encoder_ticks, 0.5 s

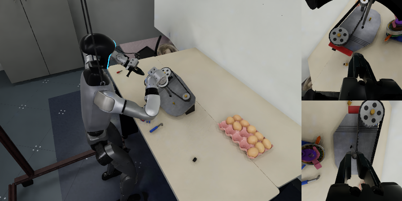R joints -75 -37 37 -14 -18 52 77, 336 -6 158, 38 47 -80, 86 15 49, 11. L joints -22 111 -33 -35 -60 0 0, 278 168 139, 70 -47 -54, -71 -55 -44, 0. Camera -68 -805 863, 28 68 -67, 93 -38 0
1191,1622,2467,1887,1848,2641,2927,11,1793,3309,1676,1651,1365,2044,2051,0

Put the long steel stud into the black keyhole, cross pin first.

1161,1628,2516,1917,1893,2649,2875,0,1793,3309,1676,1651,1365,2044,2051,0
